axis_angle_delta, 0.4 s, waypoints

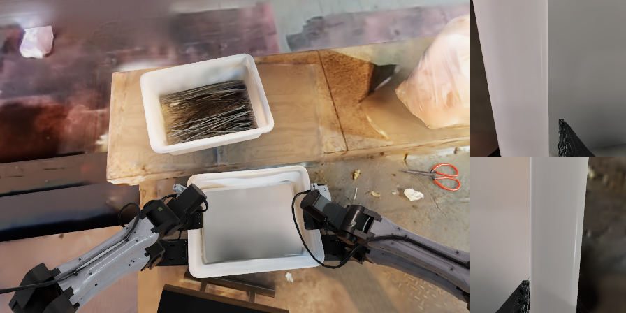R 105 -190 28, 22 14 -97, 8 -99 -12, 22. L 100 184 31, 6 -18 -98, 3 -98 18, 21. Camera 26 50 856, 33 0 -94, -3 -100 -1

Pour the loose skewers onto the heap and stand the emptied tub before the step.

right position: -1.9 -0.3 0.2; rotation: 0.16 0.93 -0.33 4.7; gripper: 7.5
left position: -1.3 1.0 0.4; rotation: 0.54 0.84 0.00 2.6; gripper: 7.5
